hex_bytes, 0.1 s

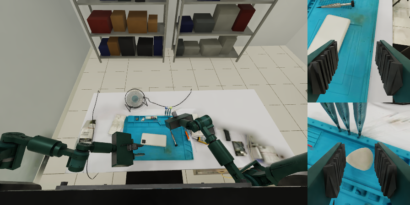R 123 798 401, -21 80 56, 94 0 35, 31. L -72 717 166, 69 71 12, 17 -1 -98, 40. Base. Camera 847, 0 83 56, 100 1 0

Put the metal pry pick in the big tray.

7F180A8107FC7FE7F1A87800800800800800800804800800800
